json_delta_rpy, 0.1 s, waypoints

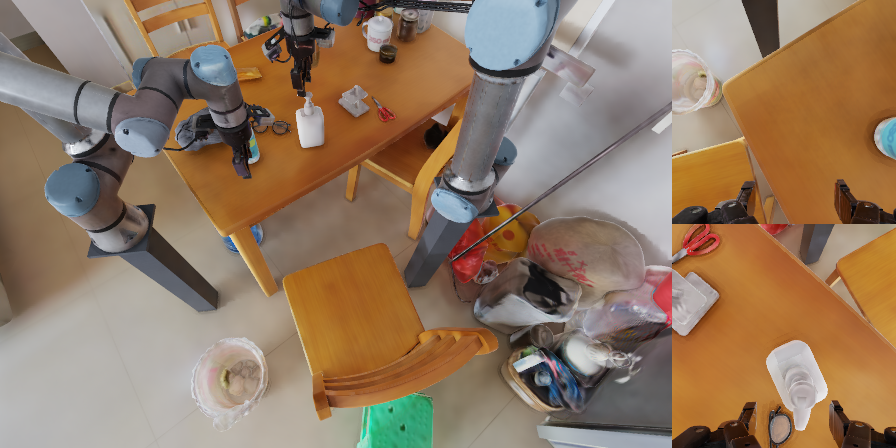R 298 -53 213, 1 0 -100, -95 32 0, 62. L 67 122 156, 0 0 -100, 100 -2 0, 66. Camera -532 -44 855, 49 -6 -87, -12 -99 0

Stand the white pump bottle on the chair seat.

{"right": {"position": {"x": -12.0, "y": -6.5, "z": -34.9}, "rotation": {"roll": 0.0, "pitch": 0.2, "yaw": -0.2}}, "left": {"position": {"x": 0.7, "y": -0.5, "z": 0.1}, "grip": 0.76}}
